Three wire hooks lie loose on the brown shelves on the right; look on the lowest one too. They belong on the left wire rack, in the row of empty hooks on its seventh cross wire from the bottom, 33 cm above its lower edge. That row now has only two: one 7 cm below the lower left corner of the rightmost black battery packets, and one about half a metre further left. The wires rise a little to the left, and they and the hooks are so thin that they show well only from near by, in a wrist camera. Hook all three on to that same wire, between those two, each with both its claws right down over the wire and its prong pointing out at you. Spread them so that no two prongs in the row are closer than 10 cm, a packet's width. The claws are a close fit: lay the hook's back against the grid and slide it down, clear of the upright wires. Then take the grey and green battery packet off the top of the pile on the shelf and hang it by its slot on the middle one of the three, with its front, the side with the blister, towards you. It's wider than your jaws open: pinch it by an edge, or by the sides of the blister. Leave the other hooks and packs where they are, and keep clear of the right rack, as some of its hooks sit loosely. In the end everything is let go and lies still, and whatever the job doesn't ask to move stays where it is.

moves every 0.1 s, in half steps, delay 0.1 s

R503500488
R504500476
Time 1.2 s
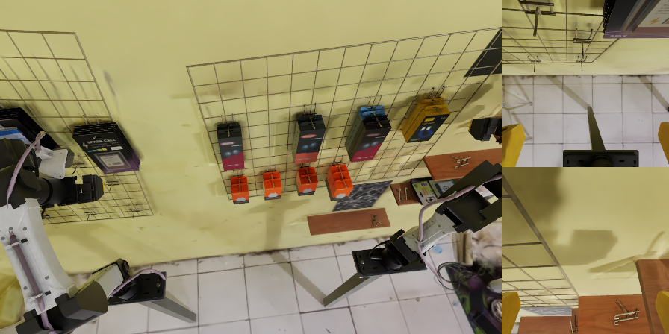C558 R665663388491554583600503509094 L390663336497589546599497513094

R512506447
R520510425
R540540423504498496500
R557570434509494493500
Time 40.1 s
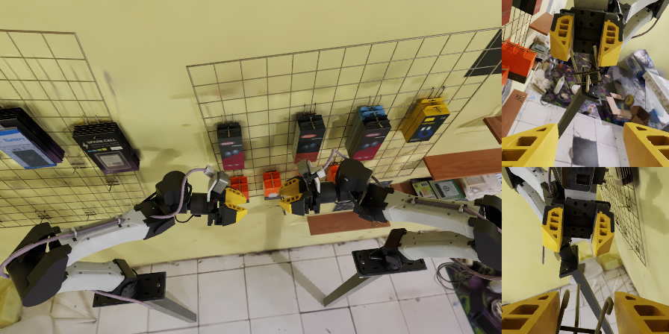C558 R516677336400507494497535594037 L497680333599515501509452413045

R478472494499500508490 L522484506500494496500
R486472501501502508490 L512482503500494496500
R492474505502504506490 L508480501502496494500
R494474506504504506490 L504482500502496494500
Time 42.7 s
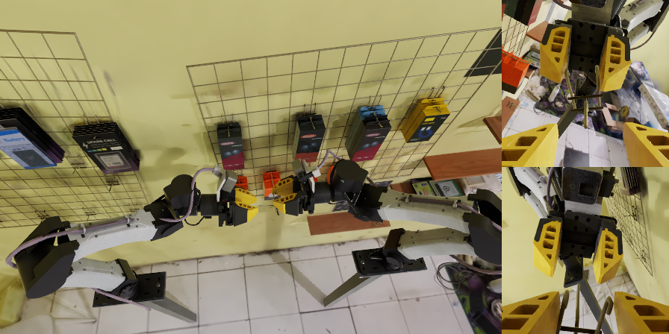C558 R513673335400504494495535594036 L503676332599510503508447416045

L518518505490498503500
L520516505492498503500
L518518505492498503500
L518518505492498503500
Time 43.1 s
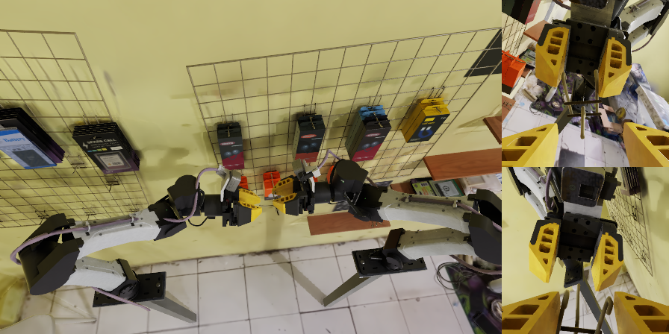C558 R513673335400504494495535594036 L505676331600509503508444417045

L520518505492498503500
L518518505494498504500
L518518505494498504491
L518520505494498504491
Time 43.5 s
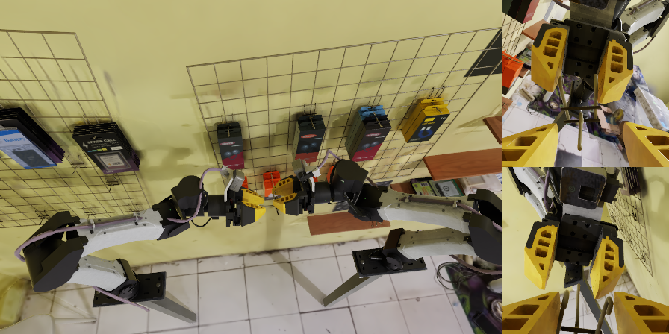C558 R513673335400504494495535594036 L507676331600509503508443418041

L518520505496498504495
L516520507496498504487
L514520507496498504487
L510520507496498506494
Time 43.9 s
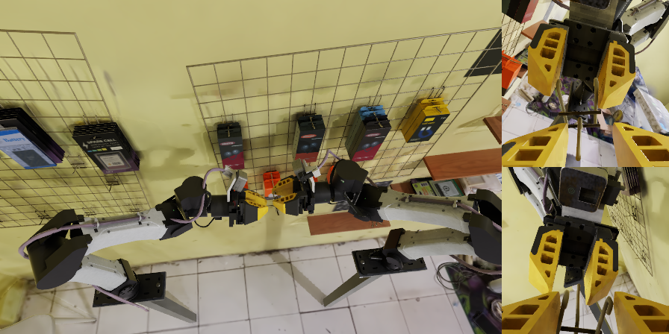C558 R513673335400504494495535594036 L509676331600508503507442419024

L508520505496498506500
L508520505498498506500
L506520506498498506500
L506522506498500506500
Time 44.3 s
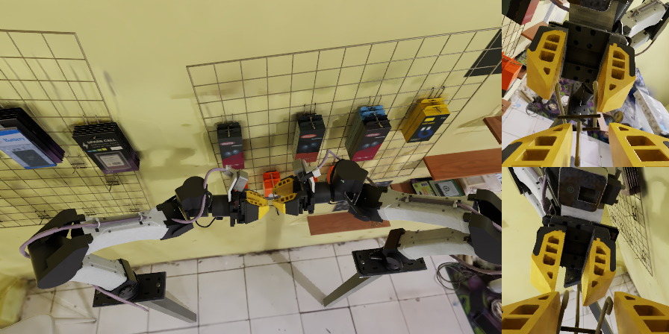C558 R513673335400504494495535594036 L510676331600508504508442419024

L504520504
L502514502
L500504502
hold
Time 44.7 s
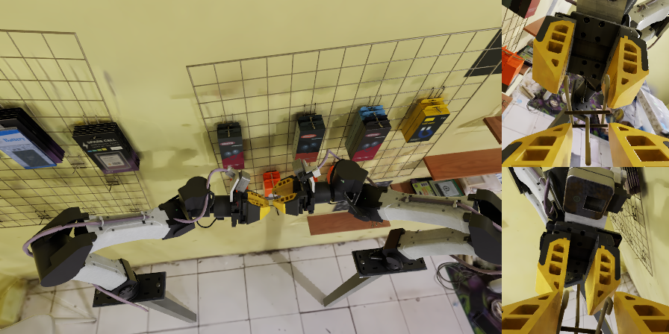C558 R513673335400504494495535594036 L510678332599510504509441420024

hold
L500500500500500500476
L500502500500500500476
L500502500500500500493
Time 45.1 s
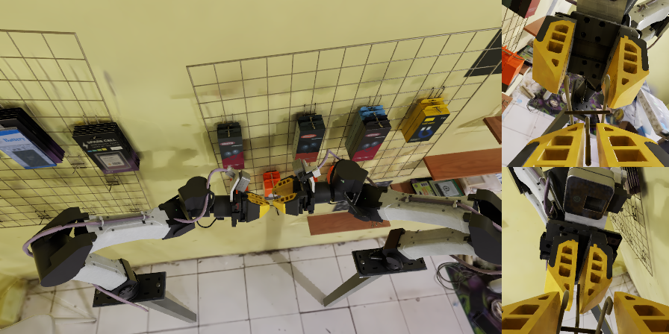C558 R513673335400504493495535594036 L510678332599511504510441420003

hold
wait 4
R500502500502500500514
R500502500502500500514
R500502498500500500513
